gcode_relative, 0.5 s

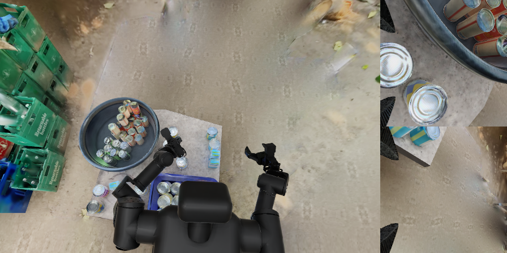R 475 -334 184, 77 22 -60, 26 -96 -1, 95. L 466 204 83, 39 33 -86, 64 -77 -1, 95. Camera 53 41 1378, 39 2 -92, 8 -100 2

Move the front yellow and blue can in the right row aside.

T2 G91 G1 X-0.5 Y2.1 Z-24.9 A0.0 B-0.1 C0.0 S94.4
